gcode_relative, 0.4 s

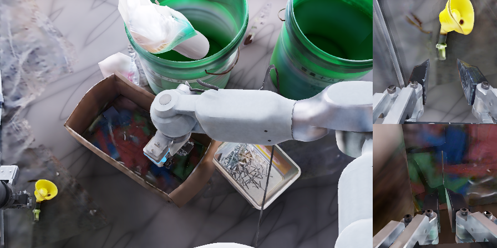R 388 -68 96, 0 0 -100, 77 64 0, 10. L 337 350 103, 0 0 -100, -21 -98 0, 32. Camera 103 -26 1188, 31 -7 -95, -24 -97 0

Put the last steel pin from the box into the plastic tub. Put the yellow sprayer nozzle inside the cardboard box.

T1 G91 G1 X1.8 Y3.5 Z-17.4 A0.0 B0.0 C0.0 S10.1
T2 G91 G1 X0.0 Y0.0 Z0.0 A0.0 B0.0 C0.0 S31.6
